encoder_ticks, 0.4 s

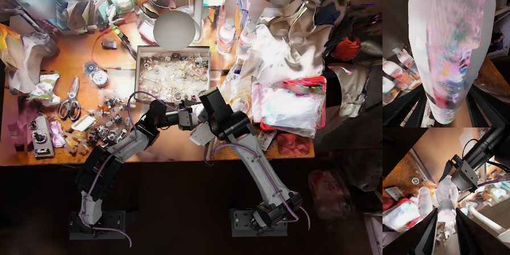R joints 30 99 108 -75 3 -113, 342 -122 282, 37 15 -92, 54 77 34, 31. L joints -35 123 70 37 41 33, 393 -95 155, 22 -95 -21, -92 -14 -37, 61. Camera 83 -57 1254, 22 0 -97, -2 -100 0
2390,3174,3274,1189,2082,763,31,1653,3443,2846,2466,2515,2418,61

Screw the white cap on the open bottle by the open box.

2389,3169,3228,1240,2071,947,0,1654,3443,2844,2471,2518,2413,21
